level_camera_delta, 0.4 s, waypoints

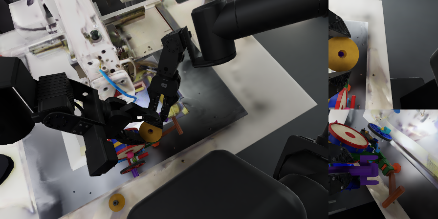R -19 543 199, -23 84 -50, 94 6 -33, 17. L -35 468 135, 60 80 0, -72 53 -45, 63. Camera 757, 0 92 39, 100 0 0

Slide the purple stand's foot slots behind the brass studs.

R500499500499500500513 L500500500500500500459
